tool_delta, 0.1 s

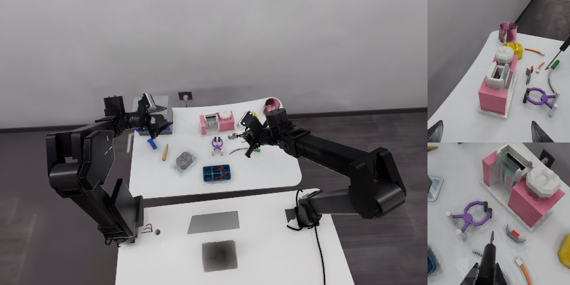R 103 770 427, -59 68 43, 54 -7 84, 11. L -188 726 488, 85 35 39, 42 0 -91, 67. Camera 931, -1 89 46, 100 2 0

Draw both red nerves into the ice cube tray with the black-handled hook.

R500561496465505530489 L500500500500500500501
